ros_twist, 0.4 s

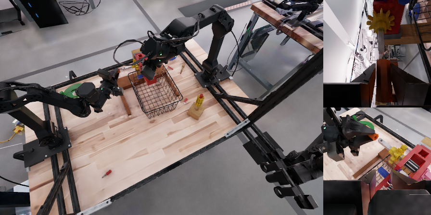R 33 -59 272, 51 48 -71, 71 -71 2, 20. L 111 57 220, 66 -75 7, 10 -1 -99, 20. Camera -445 102 774, 44 -23 -87, -46 -89 1

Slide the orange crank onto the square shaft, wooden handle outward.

right_twist: {linear: {x: 0.000, y: 0.000, z: 0.000}, angular: {x: 0.00, y: 0.00, z: 0.00}}
right_gripper: {position: 0.019}
left_twist: {linear: {x: -0.003, y: -0.013, z: 0.005}, angular: {x: 0.02, y: -0.04, z: -0.01}}
left_gripper: {position: 0.000}
